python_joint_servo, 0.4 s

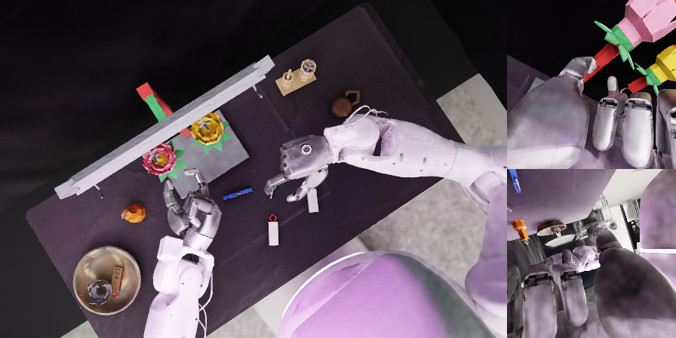R joints 41 -54 40 106 -109 11 30, 349 -38 191, -22 66 -72, -77 -57 -29, 40, tips -54 -69 197, -51 -120 198, -27 -77 97, -7 -80 91, 11 -88 81. L joints 48 -59 25 107 117 -5 -12, 509 132 242, 97 -10 21, -10 -99 0, 33, tips -50 74 194, -48 115 194, -27 77 97, -6 80 92, 12 87 83. Camera 379 24 1045, 6 -5 -100, -58 -81 0
right.servo_j([0.720, -0.941, 0.699, 1.857, -1.900, 0.185, 0.515])
right.gripper.move(0.040)
right.move_thumb(-0.054, -0.069, 0.197)
right.move_index(-0.051, -0.120, 0.198)
right.move_middle(-0.027, -0.077, 0.097)
right.move_ring(-0.007, -0.080, 0.091)
right.move_little(0.011, -0.088, 0.081)
left.servo_j([0.832, -1.023, 0.436, 1.869, 2.037, -0.081, -0.201])
left.gripper.move(0.033)
left.move_thumb(-0.050, 0.074, 0.194)
left.move_index(-0.048, 0.115, 0.194)
left.move_middle(-0.027, 0.077, 0.097)
left.move_ring(-0.006, 0.080, 0.092)
left.move_little(0.012, 0.087, 0.083)

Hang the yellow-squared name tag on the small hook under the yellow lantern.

right.servo_j([0.815, -0.940, 0.577, 1.895, -2.028, 0.200, 0.480])
right.gripper.move(0.042)
left.gripper.move(0.036)
left.move_index(-0.048, 0.114, 0.194)
